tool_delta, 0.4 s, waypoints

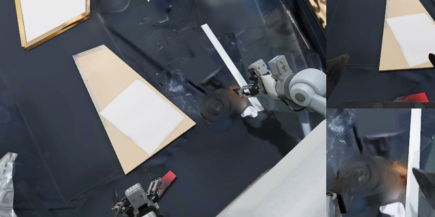R 272 984 443, -35 84 41, 81 5 59, 73. L -95 898 111, -40 60 69, 85 -3 52, 101. Camera 1126, 0 94 34, 100 0 0

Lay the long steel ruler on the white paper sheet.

R469572585488470513477
